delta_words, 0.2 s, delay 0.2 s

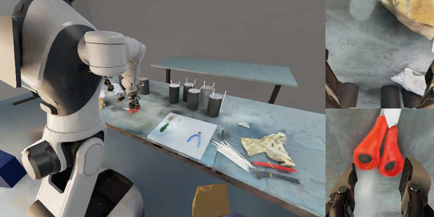R -230 579 970, 1 100 3, 32 -3 95, 62. L -478 456 1098, 0 100 0, -89 0 46, 120. Camera 592, -1 50 86, 100 1 0

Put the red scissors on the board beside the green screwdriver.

R left 1 up 22 near 6 tipnear 1 close 18 L right 0 open 1
